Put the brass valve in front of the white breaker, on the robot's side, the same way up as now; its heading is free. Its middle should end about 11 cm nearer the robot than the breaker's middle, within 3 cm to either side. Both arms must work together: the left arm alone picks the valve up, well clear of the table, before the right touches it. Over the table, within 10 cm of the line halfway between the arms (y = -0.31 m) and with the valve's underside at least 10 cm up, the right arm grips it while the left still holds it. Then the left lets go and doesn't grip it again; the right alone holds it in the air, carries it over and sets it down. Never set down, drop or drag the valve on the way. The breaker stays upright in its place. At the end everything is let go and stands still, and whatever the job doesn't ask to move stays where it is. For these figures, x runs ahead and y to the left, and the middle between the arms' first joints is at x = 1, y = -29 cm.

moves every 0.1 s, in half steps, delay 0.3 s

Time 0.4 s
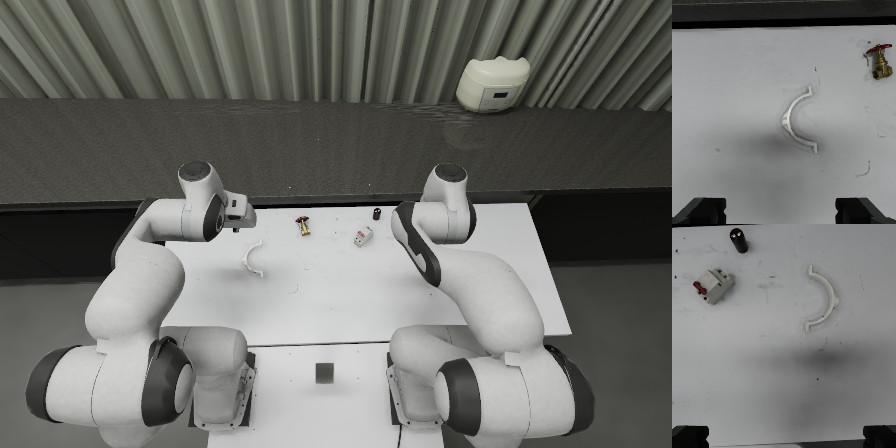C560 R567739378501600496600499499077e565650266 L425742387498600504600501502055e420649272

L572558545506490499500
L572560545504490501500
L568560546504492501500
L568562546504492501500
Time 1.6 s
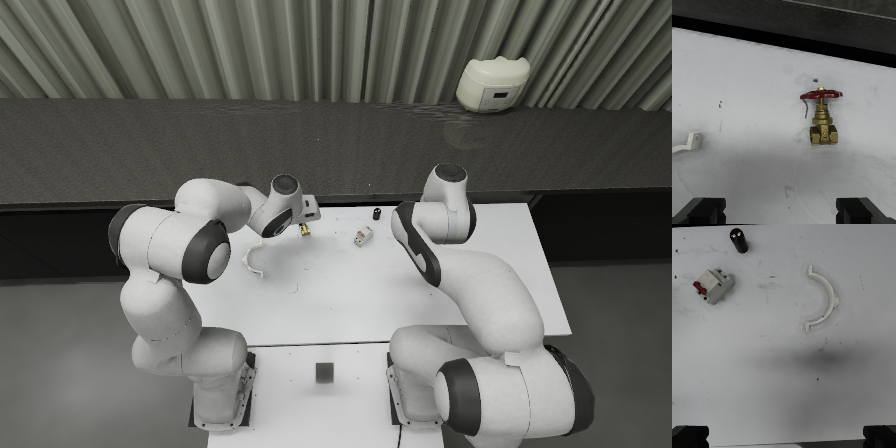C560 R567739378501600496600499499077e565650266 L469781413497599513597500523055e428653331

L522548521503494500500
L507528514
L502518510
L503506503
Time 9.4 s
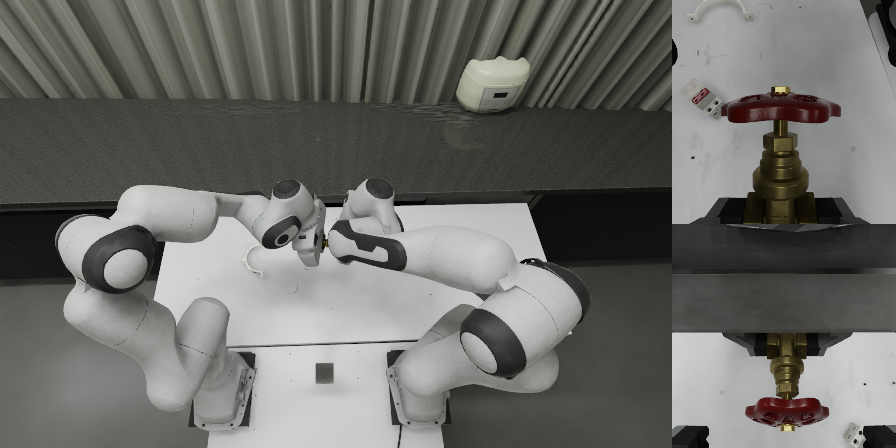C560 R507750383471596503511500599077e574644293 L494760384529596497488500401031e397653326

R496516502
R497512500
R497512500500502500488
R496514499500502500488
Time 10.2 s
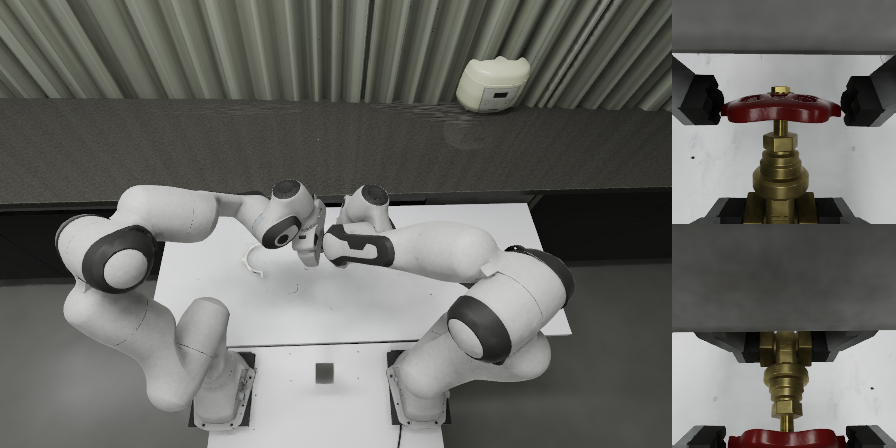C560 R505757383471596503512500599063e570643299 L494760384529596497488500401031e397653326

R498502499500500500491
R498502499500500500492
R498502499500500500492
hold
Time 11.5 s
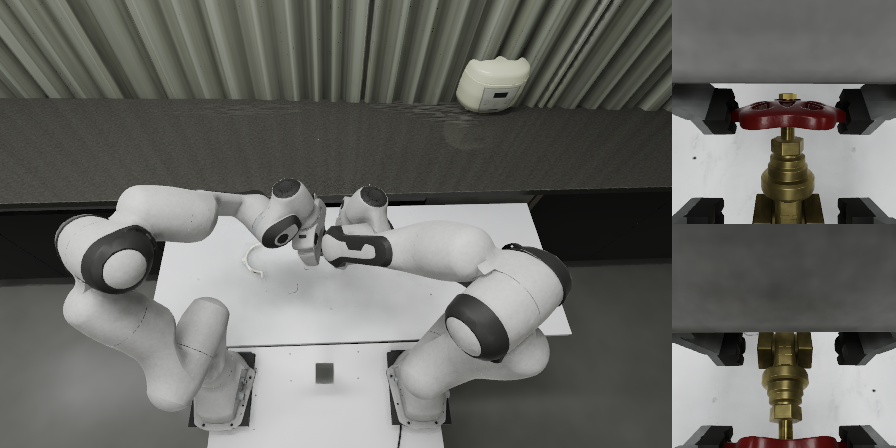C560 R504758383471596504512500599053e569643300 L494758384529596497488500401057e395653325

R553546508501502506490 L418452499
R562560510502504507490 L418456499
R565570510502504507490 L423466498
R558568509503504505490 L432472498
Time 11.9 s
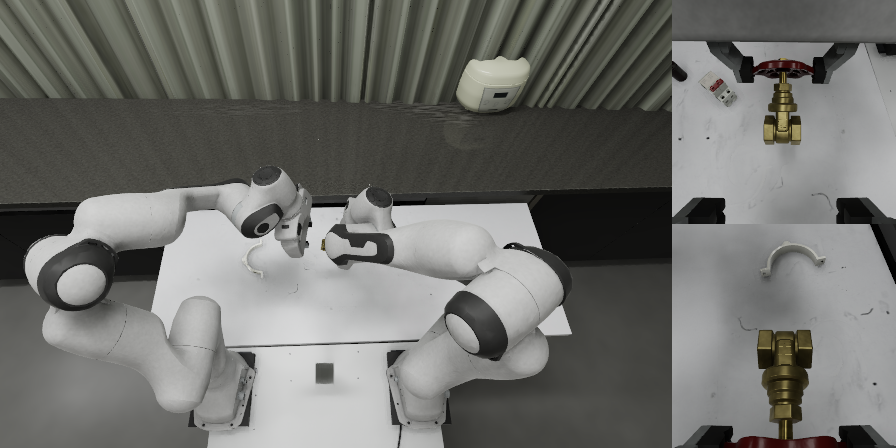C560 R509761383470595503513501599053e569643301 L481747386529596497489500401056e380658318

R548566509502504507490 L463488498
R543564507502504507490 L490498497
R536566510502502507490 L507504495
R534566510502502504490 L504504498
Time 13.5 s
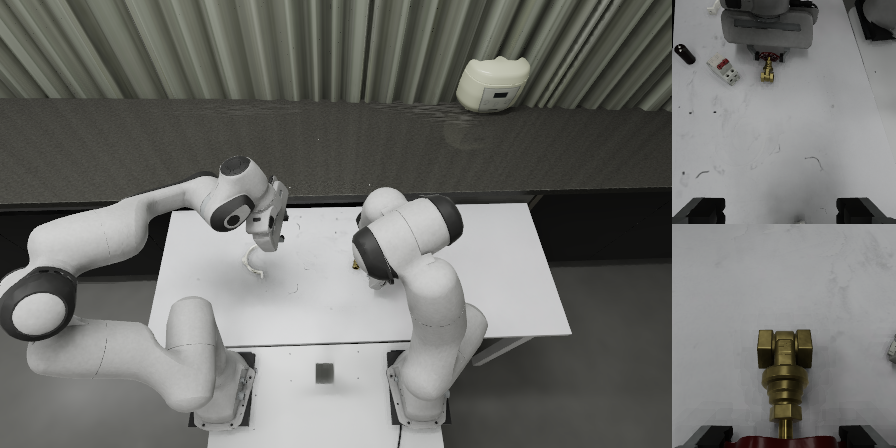C560 R535809387460591508520501598053e536660338 L466740386529596496488500401056e367664307

hold
hold
hold
R501500498500500500523
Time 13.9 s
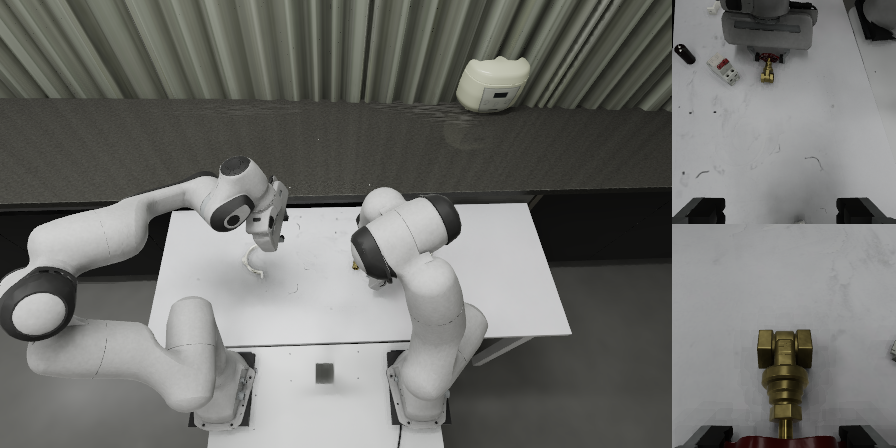C560 R535810387460591508520500598053e535661339 L466740386529596497488500401056e367664307

R501500498500500500523
R501498498500500500520
R501494498
R514470496
R525444495
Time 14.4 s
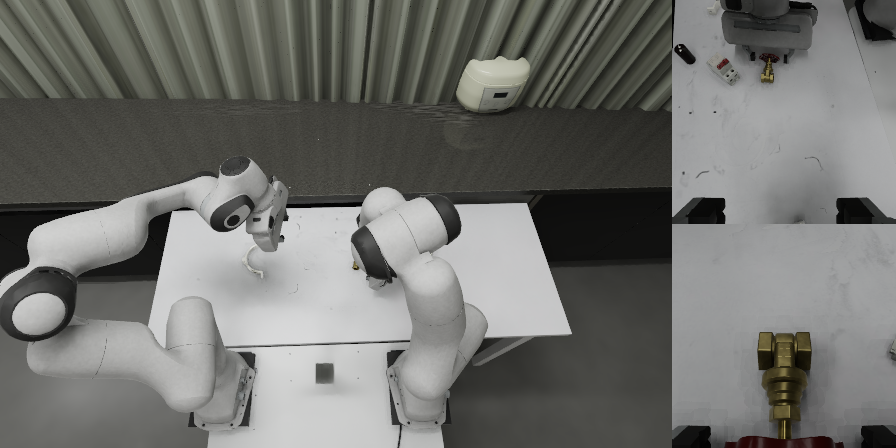C560 R535810387460591508520500598076e536660338 L466740386529596497488500401056e367664307

R532428493
R530430492
R529436490
R528434492
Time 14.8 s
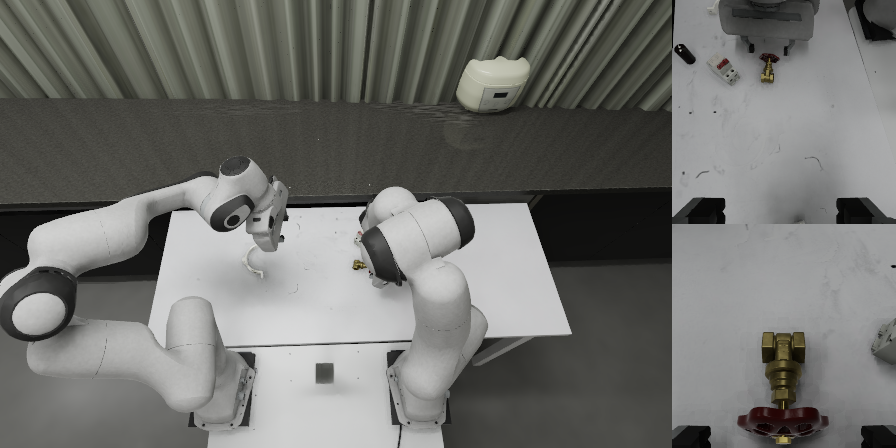C560 R538803387460591508521500598076e542656334 L466740386529596497488500401056e367664307

R516458493
R507486495
R500508497
R499504502
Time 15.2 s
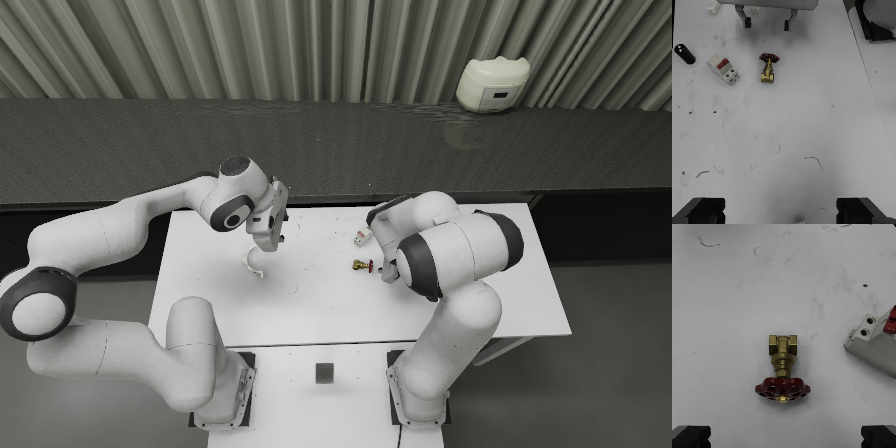C560 R543790386460591509521500598076e555648323 L466740386529596497488500401056e367664307

R499500502
hold
hold
hold
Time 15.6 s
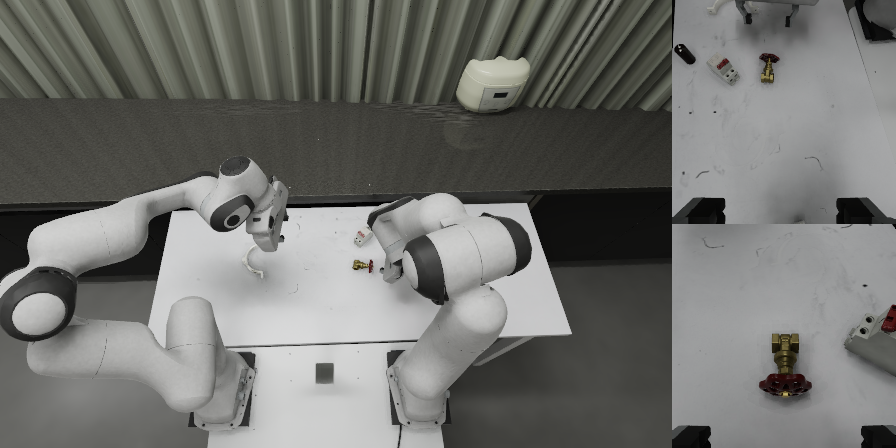C560 R544789385460591508520500598076e557647321 L466740386529596497488500401056e367664307

hold
hold
hold
hold
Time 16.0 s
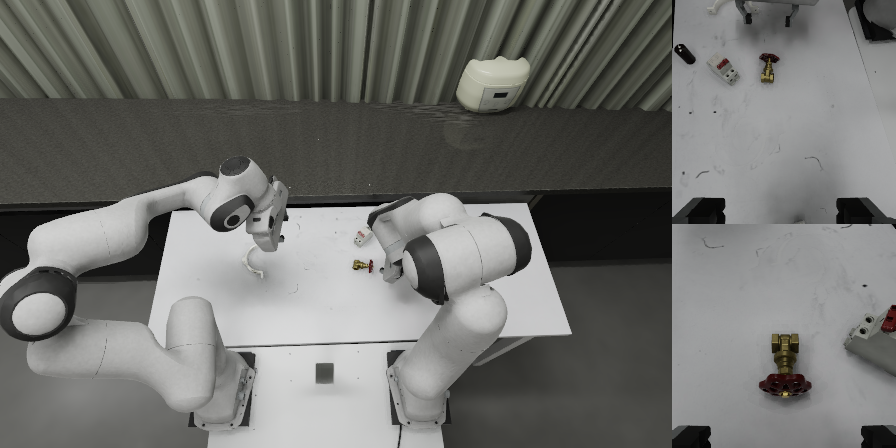C560 R544789385460591508520500598076e557647321 L466740386529596497488500401056e367664307

hold
hold
hold
hold
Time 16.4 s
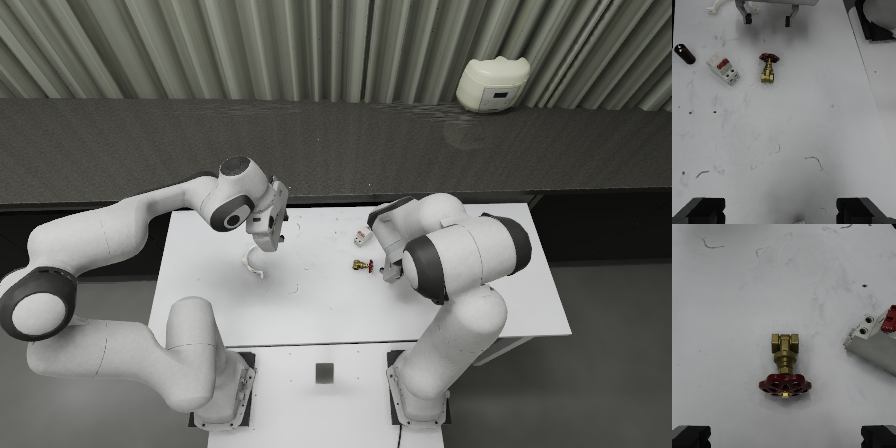C560 R544789385460591508520500598076e557647321 L466740386529596497488500401056e367664307

hold
hold
hold
hold
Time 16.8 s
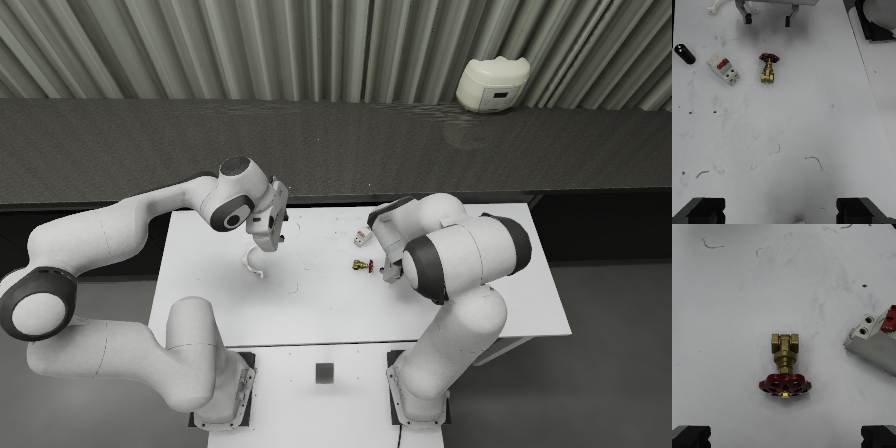C560 R544789385460591508520500598076e557647321 L466740386529596497488500401056e367664307

done
